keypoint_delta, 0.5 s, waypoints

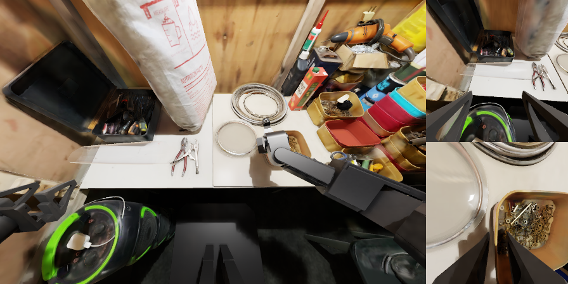R 256 520 276, 26 91 33, 96 -29 3, 30. L -396 326 62, -6 55 83, 100 0 7, 88. Base. Camera 576, 0 87 50, 100 0 0

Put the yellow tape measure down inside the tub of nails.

R486487487493504491502505487 L500500500504500501495500500 B500500499
